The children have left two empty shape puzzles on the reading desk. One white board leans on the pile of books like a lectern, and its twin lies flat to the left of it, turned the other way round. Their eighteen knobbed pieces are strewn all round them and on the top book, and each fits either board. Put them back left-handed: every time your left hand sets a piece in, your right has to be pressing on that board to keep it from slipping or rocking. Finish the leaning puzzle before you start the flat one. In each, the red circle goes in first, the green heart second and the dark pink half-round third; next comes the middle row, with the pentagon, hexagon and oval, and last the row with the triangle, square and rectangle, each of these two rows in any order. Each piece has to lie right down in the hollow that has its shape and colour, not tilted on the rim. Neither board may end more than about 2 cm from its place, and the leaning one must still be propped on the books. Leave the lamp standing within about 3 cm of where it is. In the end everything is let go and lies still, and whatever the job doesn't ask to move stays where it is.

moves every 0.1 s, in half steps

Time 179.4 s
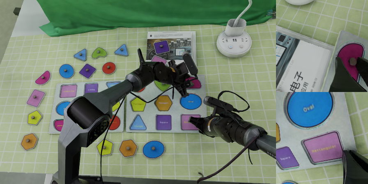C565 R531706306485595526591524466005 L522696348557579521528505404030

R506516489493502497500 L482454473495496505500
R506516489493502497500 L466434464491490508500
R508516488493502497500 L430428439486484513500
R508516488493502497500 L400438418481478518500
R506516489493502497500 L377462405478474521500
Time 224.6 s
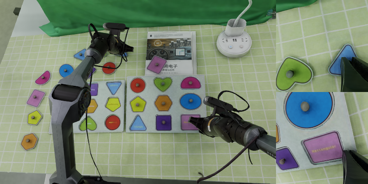C565 R531706306485595526591524466005 L452704395508589545597504475012

R508516488493504497500 L531376422512572520500
R508516488493504497500 L540376388515588522500
R508516488493502497500 L548394366515596523500
R508516488493502497500 L551424349513598524500
R508516488493504497500 L550442343515598522500
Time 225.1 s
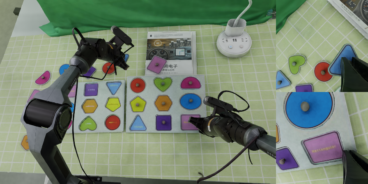C565 R531706306485595526591524466005 L458686370520589540563519425012

R508516488493504497500 L547460341516598517500
R508516488493504497500 L547470341515596515500
R507516486493502497500 L547486341517594513500
R508516488493502497500 L547496341515594511500
R508516488493504497500 L544514344512590510500
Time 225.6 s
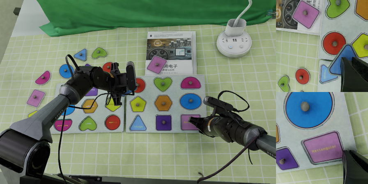C565 R531706306485595526591524466005 L465685340532591528506527404012

R508516488493504497500 L542528347508588509500
R508516488493504497500 L540548365501570506500
R508516488493502497500 L537560382495556505500
R508516488493502497500 L526562417491534504500
R508516488493504497500 L515560444489520504500
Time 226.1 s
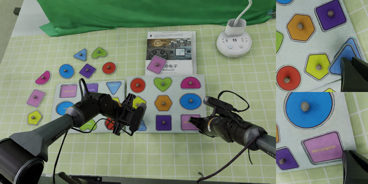C565 R531706306485595526591524466005 L471697311535593507458523412012

R508516488493504497500 L509538472492508502500
R508516488493504497500 L509516486
R508516488493502497500 L509500494
R508516488493502497500 L509496496
R508516488493504497500 L507496494
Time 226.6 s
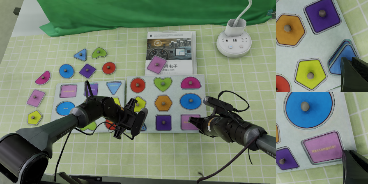C565 R531706306485595526591524466005 L471701309534594504456520412012

R508516488493504497500 L507496494
R508516488493504497500 L507496496
R508516488493502497500 L504496499
R508516488493502497500 L502496500
R508516488493504497500
R508516488493504497500
R508516488493504497500
R508516488493502497500 L499504504
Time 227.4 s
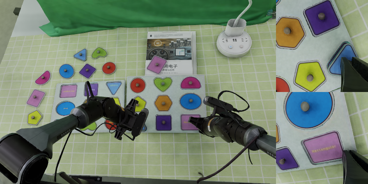C565 R531706306485595526591524466005 L472701309535594504456520412012

R508516488493502497500 L497510505
R508516488493504497500 L495514507
R508516488493504497500 L495514505
R508516488493504497500 L495512503
R508516488493502497500 L494510501
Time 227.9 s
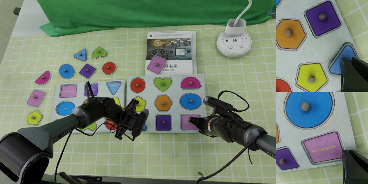C565 R531706306485595526591524466005 L472702309536593505455522414012

R508516488493502497500 L494508501
R508516488493504497500 L496508501
R508516488493504497500 L498508500
R508516488493504497500 L502506500
R508516488493502497500 L506504499
R508516488493502497500 L507502496
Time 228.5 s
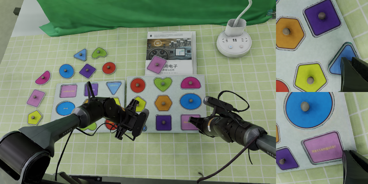C565 R531706306485595526591524466005 L472703309535594504455521413012

R508516488493504497500 L509502496
R508516488493504497500 L507502496
R508516488493504497500 L504502497
R506516489493502497500 L504502499
R508516488493502497500 L504502499
R508516488493504497500 L504502499
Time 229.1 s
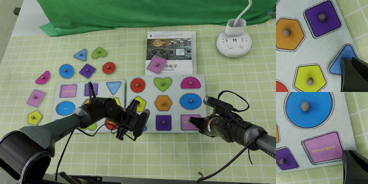C565 R531706306485595526591524466005 L473703309535594504456520412012

R508516488493504497500
R508516488493504497500
R508516488493502497500
R508516488493502497500 L504502499500500500520
R508516488493504497500 L504500499498500500520
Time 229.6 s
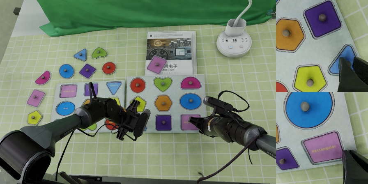C565 R531706306485595526591524466005 L473703308535594504456520413024

R508516488493504497500 L502500500498500500513
R508516488493504497500
R508516488493502497500
R508516488493502497500
R508516488493504497500
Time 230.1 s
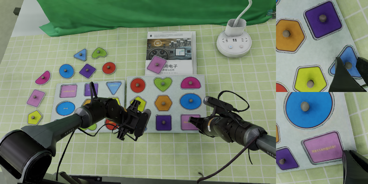C565 R531706306485595526591524466005 L474703309535594504456520412031

R508516488493504497500 L498488498
R508516488493504497500 L497476495
R508516488493502497500 L480454490500496502500
R507516486493502497500 L463436489501494504500
R508516488493504497500 L424432505505480505500
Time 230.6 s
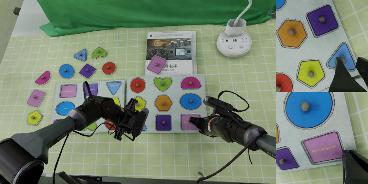C565 R531706306485595526591524466005 L471696308534594505458520411031

R508516488493504497500 L391436524509466506500
R504504489493504497500 L365450538510454508500
R500492492493502497500 L353466538506448511500
R502478487493502497500 L348482535501444514500
R500462488493502497500 L346490535497444515500
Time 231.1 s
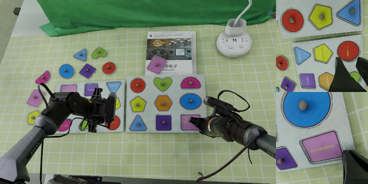C565 R532705305487596524591521466005 L444687317524595520489523403031

R491450498496474489500 L346494537493444514500
R483444508494444481500 L348494543491446514500
R456448546500414478500 L350500543488448513500
R432454577504400479500 L349506541486450511500
R412466601508398480500 L349512541484454511500
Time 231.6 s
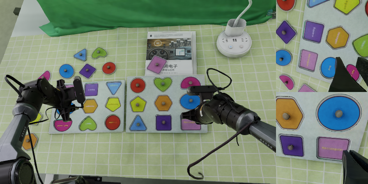C565 R525696315490598519599508510005 L412687327507598520525518405031

R404472609509400482500 L351516540484456509500
R401480614514418489500 L351522540484460509500
R401484616518436496500 L351524539486462509500
R425498585513464502500 L353530540487466509500
R450510553507482503500 L353534540489470508500
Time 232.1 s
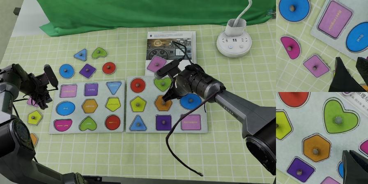C565 R508696338487596523583498555005 L382692337497599512549512414031

R473510520501494504500 L362544542495474507500
R481500506 L369550547500476508500
R484490501 L408552529499484504500
R484486503 L441550512498488502500
R484488503 L471532500
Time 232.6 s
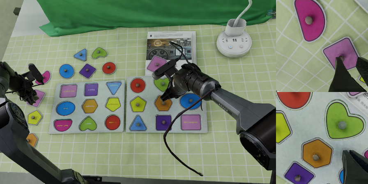C565 R507698339487597522582498557005 L363703343494599508560510421031

R484488503 L484512499
R488490500 L488500500
R492494500 L490498500
R496496499 L490498500
R498496500 L492498500
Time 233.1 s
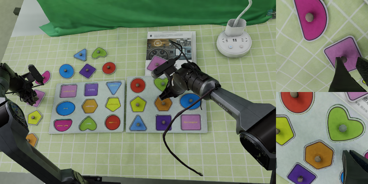C565 R505697339485596523582499557005 L362704343493599508561510421031

L492498500
L496498499
hold
hold
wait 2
R498502502 L498510502500500500495
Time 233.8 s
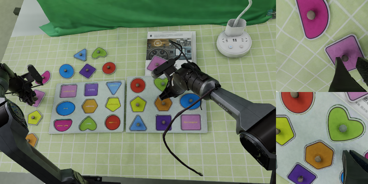C565 R505697339485596523582499557005 L361704343493599509561511422030

R496504503 L495520503500500500495
R496508503 L496526503500500500493
R498512502 L498528500498500498493
R500514502 L502520498498500498493
R502516500 L504514497498500498493
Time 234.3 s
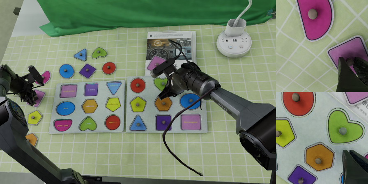C565 R505697340484596524582499557005 L360707344492599509561512422019

R502518500 L504508497498500498493
R504518499 L503508495498500498493
R504520497 L503508495498500498494
R505520495 L503508495498500498495
R507522493 L503500495498500498495
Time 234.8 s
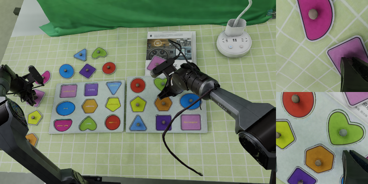C565 R504697341484595525582499557005 L360707344492599509561512422012

R509524492 L504490497498500498495
R510526490 L504476497498500498506
R510526490 L502462498
R508524490 L509450482496496499500
R507520493 L517444464494494499500
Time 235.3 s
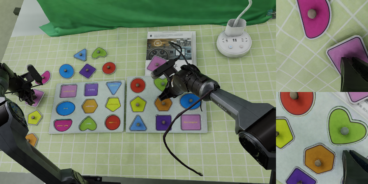C565 R505699340484595525582499557005 L361703343493599507562510422012

R507516493 L547446439490494502500
R507518493 L577456419488496502500
R507518493 L611468412486504503500
R507518493 L630476416488512502500
R505514493 L640480425491522506500
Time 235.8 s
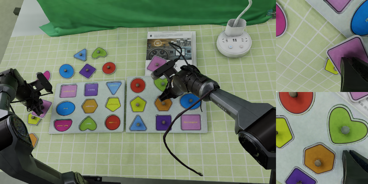C565 R505699340484596524582499557005 L376696328492600499562505422012

R503510495 L641484431495528507500
R503510495 L643486440500538508500
R503510495 L644488446504544507500
R503510495 L645490452507552507500
R503508495 L646490456509558506500
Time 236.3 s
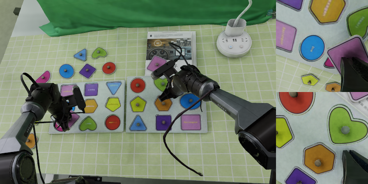C565 R505699340484596524582499557005 L409694314487599501534505406012

R503508495 L641492461511564506500
R503508495 L638494466511566504500
R503508495 L637494470513566502500
R503508495 L639496472513566502500
R503508495 L646496474513564502500
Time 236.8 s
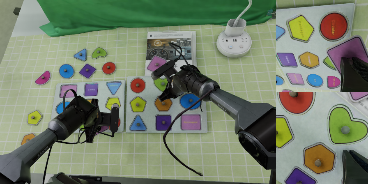C565 R505699340484596524582499557005 L438693307487598514487513402012

R503508495 L652496475512562500500
R503508495 L657500480510556500500
R503508495 L662498485512550498500
R503508495 L665498491513540495500
R503508495 L666498493513534493500
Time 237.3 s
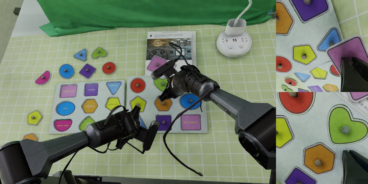C565 R505699340484596524582499557005 L470694303494597525453519414012

R503508495 L667500499514526489500
R504508497 L666502501514520487500
R503508495 L665504509513514485500
R503508495 L664504514511510483500
R503508495 L660506525510508480500
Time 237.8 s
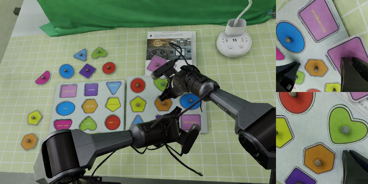C565 R505699340484596524582499557005 L503696305505594532445530422012

R503508495 L655508530510506478500
R503508495 L614514530509504482500
R503508495 L577520525505502487500
R503508495 L540512514503500493500
R503508495 L520502508
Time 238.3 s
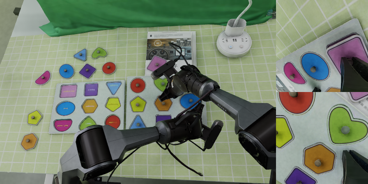C565 R505699340484596524582499557005 L520701310513593535446537424012

R503508495 L511492506
R503508495 L509490504
R503508495 L507492503
R503508495 L507492503
R503508495 L505494503
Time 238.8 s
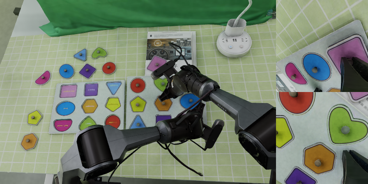C565 R505699340484596524582499557005 L521701311514592536447537424012

R503508495 L504494501
R503508495
R503508495
R503508495
R503508495 L500508502
R503508495 L499514504
R503508495 L499518506
R503508495 L497516505
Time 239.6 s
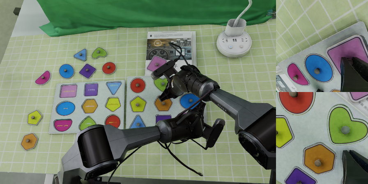C565 R505699340484596524582499557005 L522701312515592537447539424012

R503508495 L496512501
R503508495 L494510499
R503508495 L495508497
R503508495 L493508495
R503508495 L491508494
R503508495 L490508492
R503508495 L488506490
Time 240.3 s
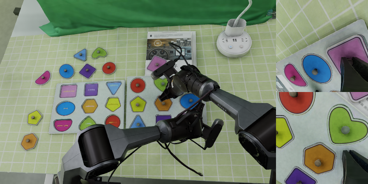C565 R505699340484596524582499557005 L521702312514592536447538424012

R503508495 L489504488
R503508495 L487504486
R503508495 L489504488
R503508495 L492504489
R503508495 L492504491
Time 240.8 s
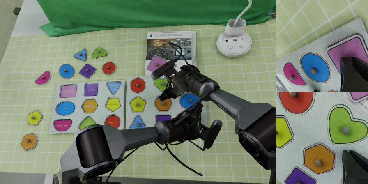C565 R505699340484596524582499557005 L521703311515592537448539424012

R503508495 L492504491
R503508495 L493504493
R503508495 L495504495
R503508495 L495502495
R504508497 L497502496
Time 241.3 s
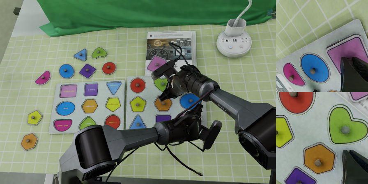C565 R505699340484596524582499557005 L520703310516592537447539425012

R503508495 L497502496498500502520
R503508495 L497502496498500502520
R504508497 L500500498500500500512
R504508497 L504498501
R504508497 L507496503
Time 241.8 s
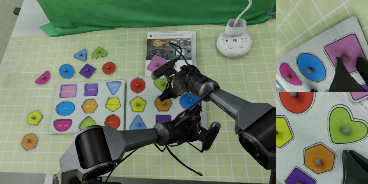C565 R505699340484596524582499557005 L519703310513592536446537424031

R503508495 L507496503
R504508497 L507496503
R504508497 L506484501
R504508497 L505472497
R504508497 L484458481498500502500
R504508497 L462446463497502507500
R504508497 L416448448491484504500
R504508497 L378458441484468499500
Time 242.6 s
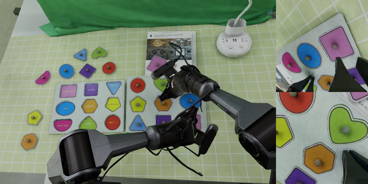C565 R505699340484596524582499557005 L512695304512593535449536422031

R504508497 L350468457480436490500
R504508497 L342474475476414484500
R504508497 L347478502478396480500
R504508497 L355482517477388478500
R504508497 L371486528481386477500
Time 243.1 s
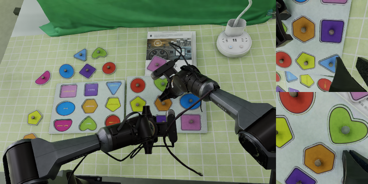C565 R505699340484596524582499557005 L482688301506596526509526404031

R504508497 L382490534481384477500
R504508497 L393494538483384479500
R504508497 L402496540483382479500
R502498498 L409496543483382479500
R498488498 L412496547483382479500
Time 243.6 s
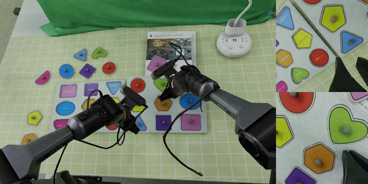C565 R505699340484596524582499557005 L462687310502598519580510441031

R497472496 L417498552485382478500
R497458495 L424496556485382478500
R506430511502504502500 L429494563487380478500
R512402528509508506500 L432498565485380478500
R467384548521502514500 L434502568485380478500
